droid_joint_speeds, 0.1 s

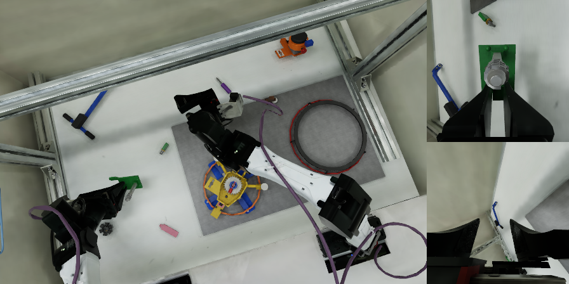R joints 41 126 100 -8 28 100, 502 73 159, 87 13 -48, -45 -21 -87, 75. L joints 20 85 47 -23 27 -69, 337 322 100, 59 -27 -76, -78 4 -62, 15. Camera 233 70 956, 18 -5 -98, -28 -96 0

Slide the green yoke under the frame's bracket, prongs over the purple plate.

[-0.01, 0.17, 0.13, 0.28, 0.11, -0.02, 0.13, -0.32, 0.16, 0.10, 0.42, 0.01, -0.54, 1.00]
